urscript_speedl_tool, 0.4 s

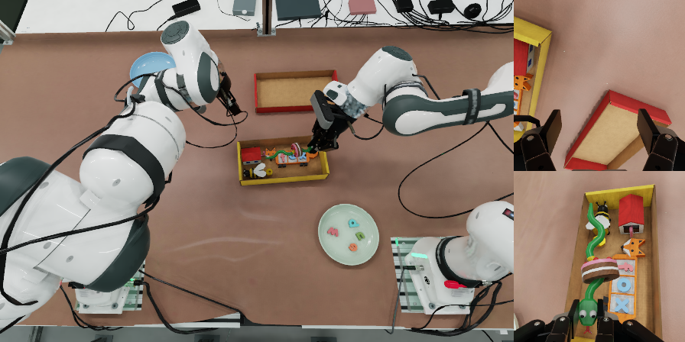R 166 798 356, -44 85 -30, -16 25 95, 23. L -96 773 511, 25 96 12, -46 0 89, 78. Camera 938, -2 94 33, 100 2 0

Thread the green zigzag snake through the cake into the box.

speedl(in_tool([-0.017, -0.024, 0.033, 0.05, -0.01, 0.01]), a=5) # right
rq_move(254) # right
speedl(in_tool([0.002, -0.003, -0.003, 0.01, -0.01, 0.00]), a=5) # left
rq_move(30) # left
